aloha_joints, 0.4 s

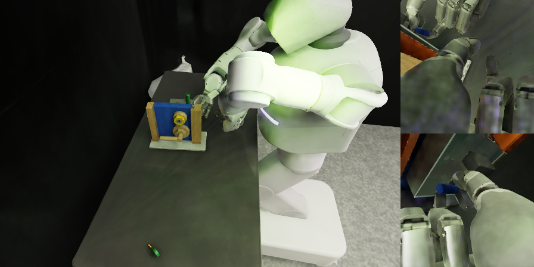R joints 66 -53 -5 95 37 -20 -11, 461 -94 83, 44 90 -6, 15 -1 99, 22, tips -49 -75 197, -46 -103 196, -29 -73 101, -9 -76 96, 11 -84 87. L joints 118 -11 -51 112 117 -23 9, 320 -76 107, 36 -84 -41, -56 16 -81, 20, tips -43 82 194, -43 110 193, -23 80 98, -2 81 92, 15 86 84. Camera 364 727 826, 4 -70 -72, -100 -5 0
[2.052, -0.191, -0.883, 1.958, 2.039, -0.393, 0.151, 0.21, -0.043, 0.082, 0.194, -0.043, 0.110, 0.193, -0.023, 0.080, 0.098, -0.002, 0.081, 0.092, 0.015, 0.086, 0.084, 1.159, -0.920, -0.091, 1.662, 0.637, -0.348, -0.197, 0.23, -0.049, -0.075, 0.197, -0.046, -0.103, 0.196, -0.029, -0.073, 0.101, -0.009, -0.076, 0.096, 0.011, -0.084, 0.087]

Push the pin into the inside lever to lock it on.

[2.052, -0.191, -0.883, 1.958, 2.039, -0.393, 0.151, 0.22, -0.043, 0.082, 0.194, -0.043, 0.110, 0.193, -0.023, 0.080, 0.098, -0.002, 0.081, 0.092, 0.015, 0.086, 0.084, 1.158, -0.942, -0.094, 1.674, 0.632, -0.338, -0.200, 0.26, -0.049, -0.076, 0.197, -0.046, -0.102, 0.195, -0.029, -0.073, 0.101, -0.009, -0.077, 0.096, 0.011, -0.084, 0.087]
